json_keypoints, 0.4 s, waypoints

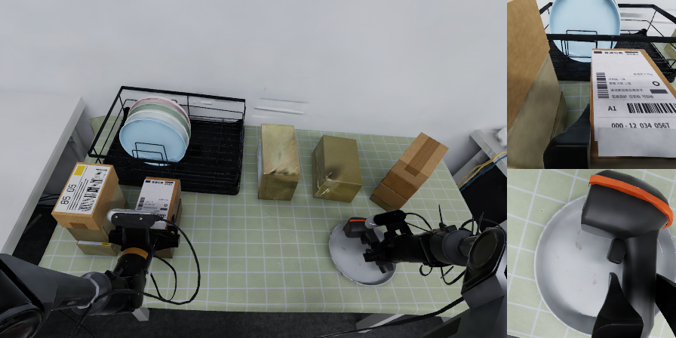R 262 -429 51, 34 3 -94, 17 -98 3, 40. L 354 127 113, 88 -13 -47, -15 -99 -1, 78. Camera 0 4 765, 60 -16 -79, -12 -99 11
{"right": {"points": [221.0, -433.0, 164.1, 256.5, -400.0, 50.3, 266.9, -458.7, 52.2]}, "left": {"points": [248.7, 142.4, 169.2, 346.5, 78.6, 113.0, 361.1, 175.2, 113.6]}}

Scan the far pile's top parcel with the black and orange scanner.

{"right": {"points": [218.3, -428.0, 146.9, 256.1, -409.9, 34.0, 259.7, -429.6, 33.9]}, "left": {"points": [248.3, 144.5, 150.5, 349.5, 101.4, 94.4, 357.8, 158.5, 95.2]}}
